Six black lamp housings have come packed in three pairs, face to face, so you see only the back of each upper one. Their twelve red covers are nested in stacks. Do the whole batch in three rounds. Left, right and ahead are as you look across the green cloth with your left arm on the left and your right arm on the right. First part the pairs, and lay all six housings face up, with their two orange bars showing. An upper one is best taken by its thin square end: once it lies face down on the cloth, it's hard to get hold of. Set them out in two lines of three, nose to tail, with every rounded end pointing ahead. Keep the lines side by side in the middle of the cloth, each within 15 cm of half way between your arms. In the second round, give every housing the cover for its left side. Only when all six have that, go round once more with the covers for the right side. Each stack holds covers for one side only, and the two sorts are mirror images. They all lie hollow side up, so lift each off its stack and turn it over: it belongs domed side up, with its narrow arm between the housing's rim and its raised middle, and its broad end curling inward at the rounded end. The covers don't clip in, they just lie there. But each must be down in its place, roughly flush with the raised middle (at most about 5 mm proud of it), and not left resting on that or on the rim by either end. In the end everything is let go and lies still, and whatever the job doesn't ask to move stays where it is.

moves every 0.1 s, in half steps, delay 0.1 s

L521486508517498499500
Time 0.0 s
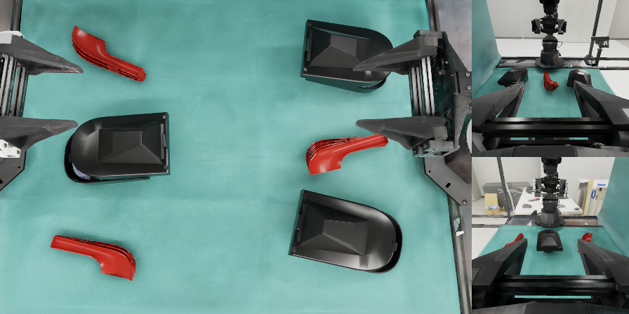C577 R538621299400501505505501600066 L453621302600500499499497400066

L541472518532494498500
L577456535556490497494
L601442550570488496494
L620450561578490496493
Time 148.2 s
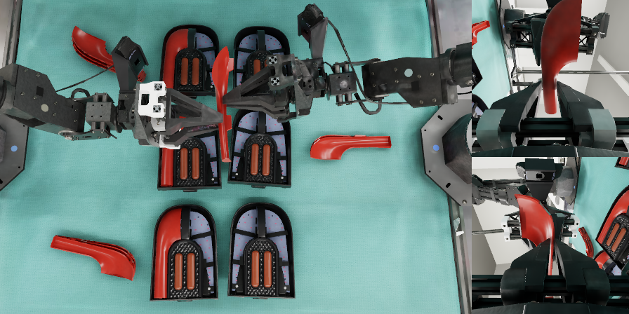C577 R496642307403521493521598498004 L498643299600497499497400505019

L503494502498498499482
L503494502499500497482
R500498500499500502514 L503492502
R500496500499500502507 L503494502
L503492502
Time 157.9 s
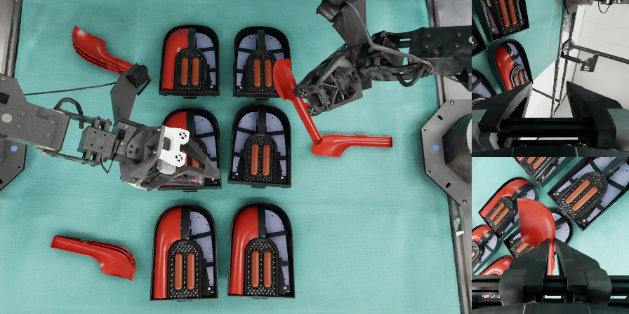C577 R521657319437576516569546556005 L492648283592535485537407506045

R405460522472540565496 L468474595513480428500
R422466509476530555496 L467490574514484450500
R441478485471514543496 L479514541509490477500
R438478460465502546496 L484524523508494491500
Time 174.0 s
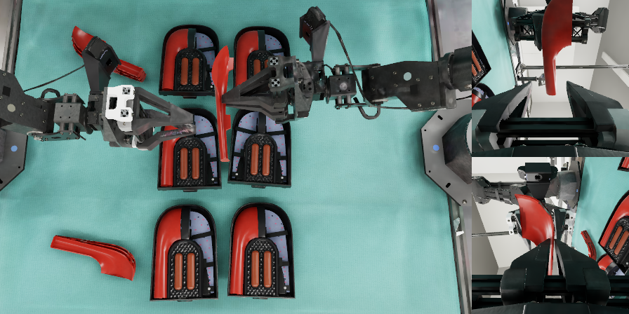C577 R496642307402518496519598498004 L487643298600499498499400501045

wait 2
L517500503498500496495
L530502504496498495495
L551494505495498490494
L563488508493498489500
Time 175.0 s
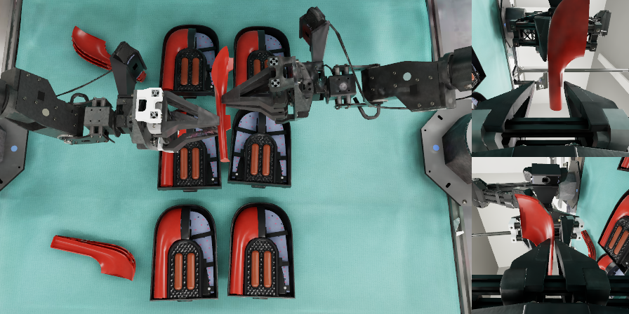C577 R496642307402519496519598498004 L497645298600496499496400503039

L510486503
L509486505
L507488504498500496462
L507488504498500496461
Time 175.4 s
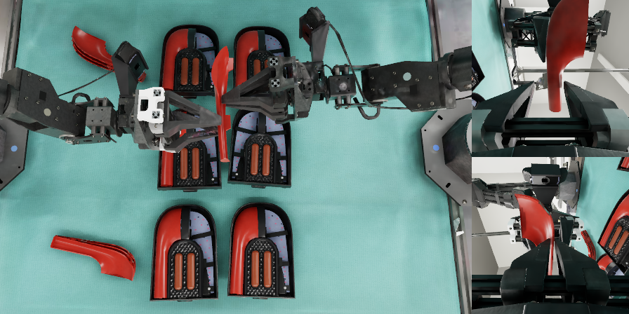C577 R496642307402519496519598498004 L497645298600496498496400504032

L504492505499500497475
R500494500 L504494505498498499482
R500494500 L502496504500498500482
R500494500 L502496504500500500482
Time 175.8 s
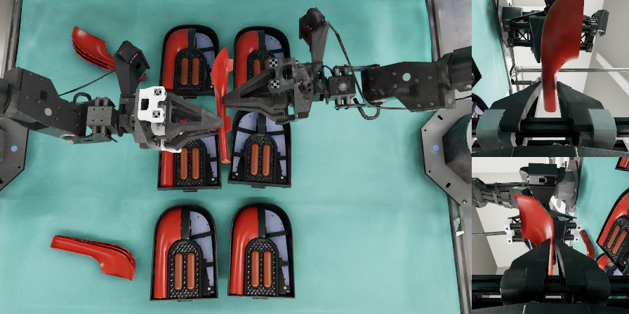C577 R496643307402519496519598498004 L498644298600495498495400504019

R500494500499502502514 L502494504
R500494500499502502507 L502496504
R500494500 L501494503
R501494498
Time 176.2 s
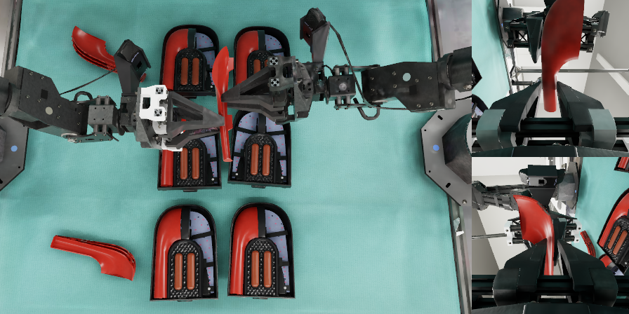C577 R496642307402519497519598496012 L498644298600495498495400504019

R499494497
R499496497
hold
R527492502501500498507
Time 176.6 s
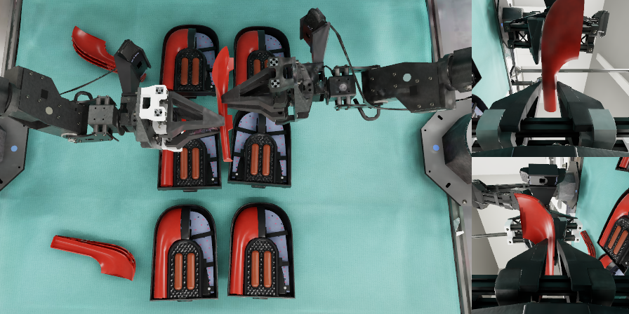C577 R496642307402519496519598497010 L498644298600495498495400504019

R554488507502502497507
R588490516506514475508 L512510514501494514490
R606494530506526455500 L523524528503488530490
R627504521503526441500 L525540539503486553490
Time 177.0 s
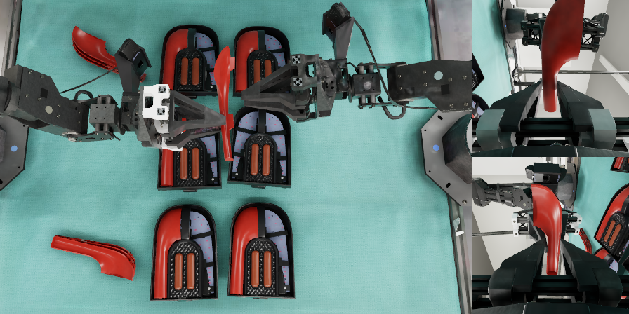C577 R508638309404529504529596499020 L500646300600503501503400504019

R639514503500522434500 L524546541501486571490
R651526487496514434500 L513544522493496580490
R655532473490506435500 L502538501485504582490
R658538460485498440500 L491526476482516580490
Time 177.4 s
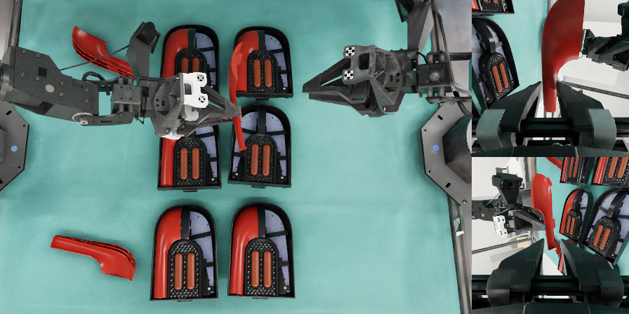C577 R528638308418556512556583495020 L502654305591542505541409506019

R656538455484492441500 L487516459478524578490
R636536457486490449500 L490510443472530577490
R614534462489490456500 L495514439471532578490
R567526478494492471500 L510538457478528583490
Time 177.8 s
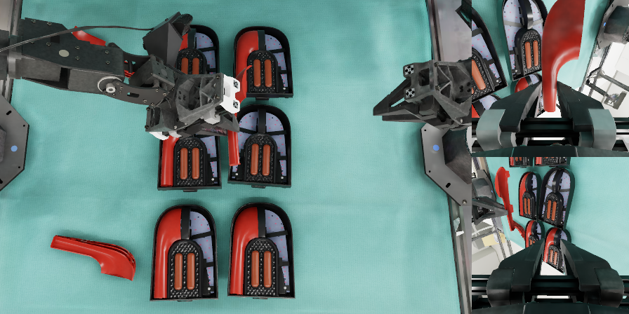C577 R556642300439579502579561492020 L499656297556581483583444506019

R530522490497496482500 L523556474484524584490
R507516500499500490500 L524582496491514584490
R502516504501502491500 L518596509498510581490
R500516504501504491500 L508582510502504555490
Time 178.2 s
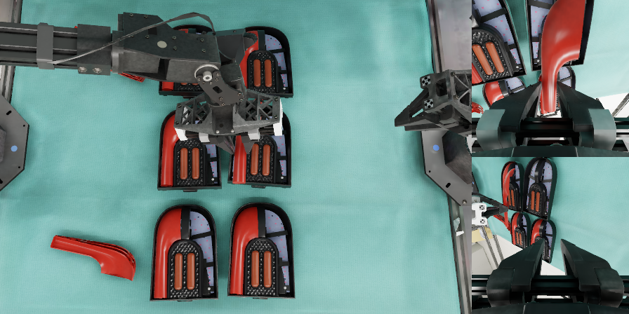C577 R559642298442581499581558494020 L503666294515595473599484499019

R501516503501502491500 L501562505500502531490
R499514502500502493500 L500530500500500512490
R500508500 L498510499
R500506500 L498500499
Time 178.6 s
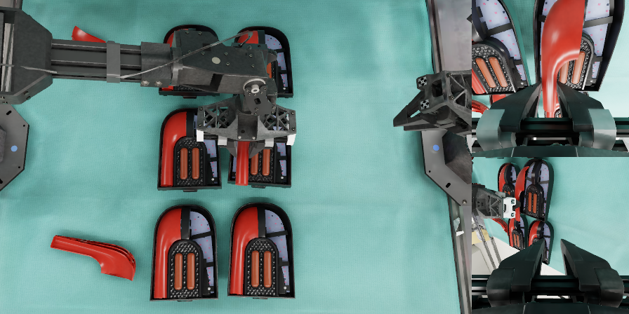C577 R559644298444583500583555494020 L504676295497596474600503497019

hold
hold
hold
hold
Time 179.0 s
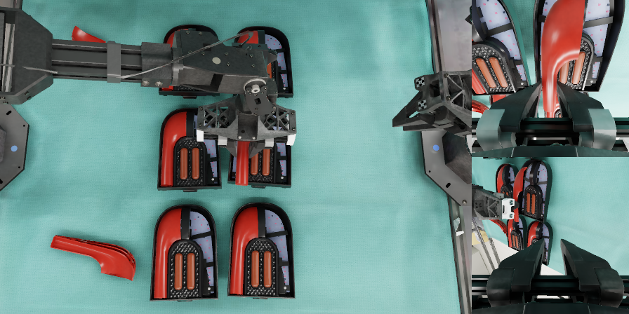C577 R559644298445584500583555493020 L504676295497596474600503497019

hold
hold
hold
L500500504499502502490
L497500510499504506490
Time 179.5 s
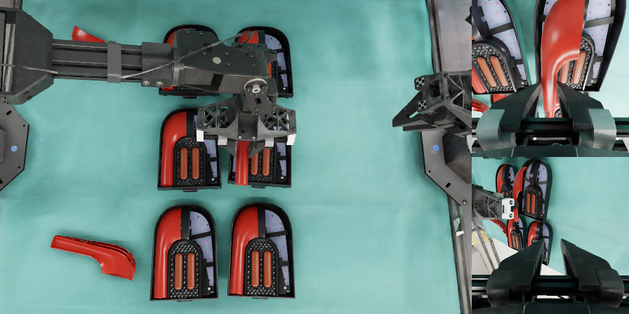C577 R559644298445584500583555493020 L503676295496596474600503497019

L495500516498506508490
L495498520496508507490
L495498520497506505490
L497498512
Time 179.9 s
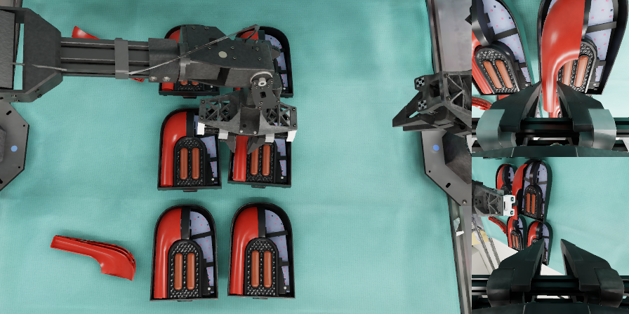C577 R559644298445584500583555493020 L503676297491596473600508494019

L499498506
hold
hold
hold
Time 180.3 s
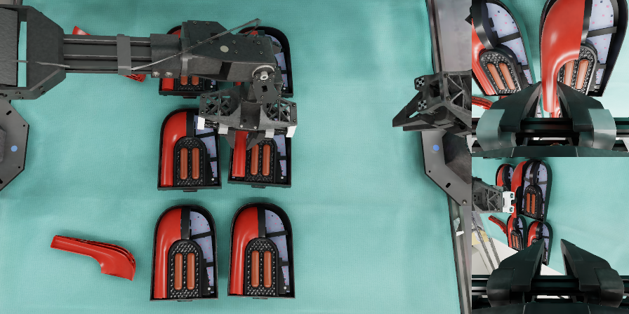C577 R559644298445584500583555493020 L502676299490596472599509494019

L498512499506502501490
L498524503512502503490
L497536501515502502490
L497542498512502503490
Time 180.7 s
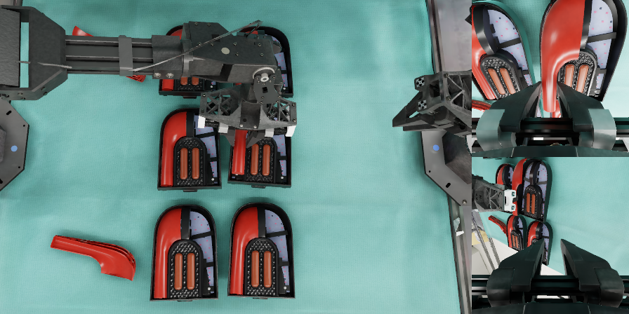C577 R559644298445584500583555493020 L503678300489596476599509493019

L494536494508502502490
L491526495
L493514493
L491510492
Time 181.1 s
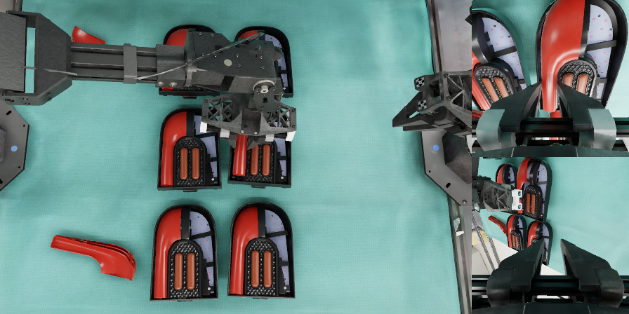C577 R559644298445584500583555493020 L503682300490597480599509493019

L491510488
L491508485
L491508485
L492508486
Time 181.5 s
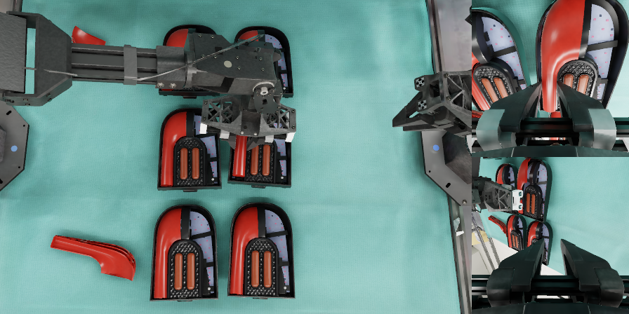C577 R559644298445584500583555493020 L503682300490597480599509493019

L493506489
L492506490
L492506490501500503514
L493504493501502503512
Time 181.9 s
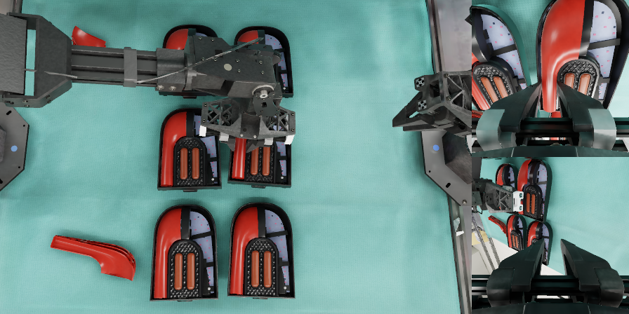C577 R559644298445584500583555493020 L502683299489597480599510493019

L496502495500502500510
hold
hold
hold
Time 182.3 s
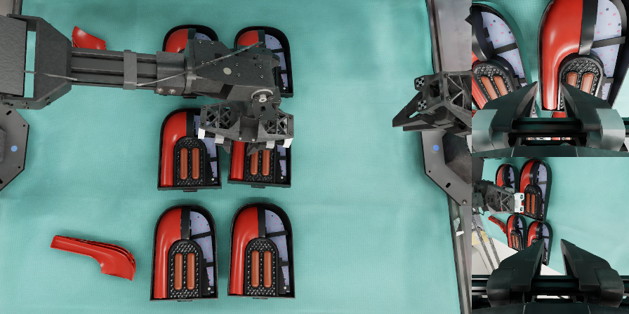C577 R559645298445584500583555493020 L502683298488597480599511493029

L500482500500500500509
L500468500500500500509
L503454499501500498514
L507442500500500496509
L510448499500500496505
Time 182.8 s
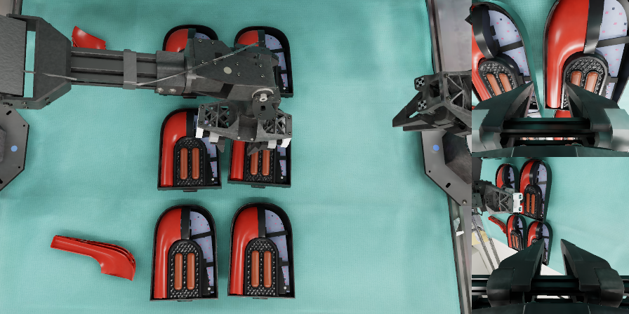C577 R559645298445584500583555493020 L500681298485597480599514493045

L511458502500500493500
L511470502500500493500
L509474501500500493500
L511474502500500493500
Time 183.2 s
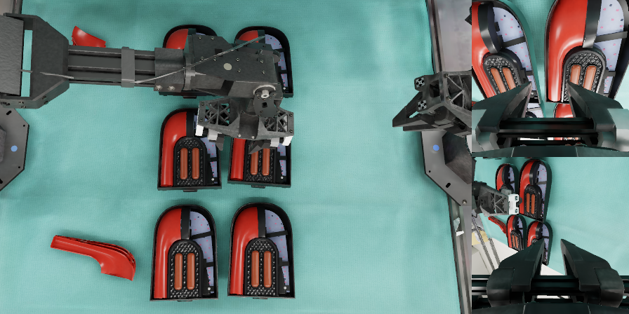C577 R559645298445584500583555493020 L501679298485597480599514493045

L509474501500500493500
L509478501501500494500
L505486499
L503494499
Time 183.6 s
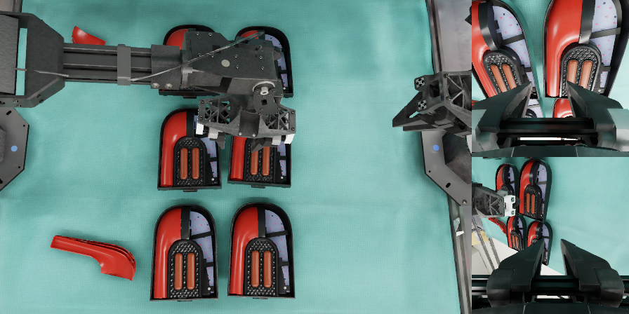C577 R559645298445584500583555493020 L501676298487597480599511493045

hold
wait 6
L495480511498506499500
L491458523497512498500
L470452564495536492500
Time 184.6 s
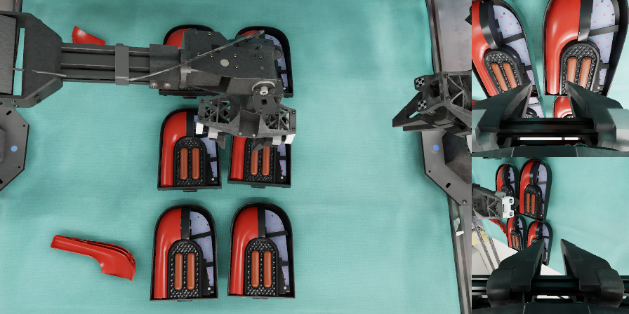C577 R559645298445584500583555493020 L501674298488597481599511490045

L452458606493556489500
L429474635491566488500
L415490640490568489500
L405498625490572489500
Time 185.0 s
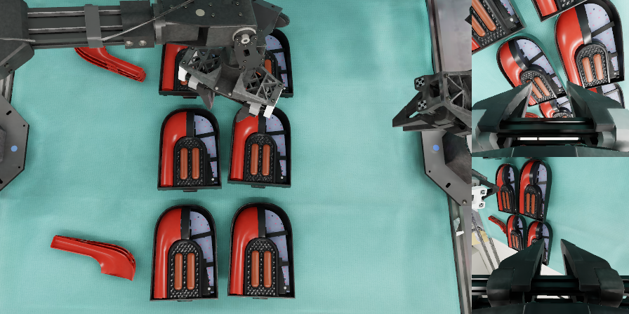C577 R559645298445584500583555493020 L493666318489597480586499449045

L402500611490572489500
L394502597490574489500
L390504592488574488500
L385506582488572488500
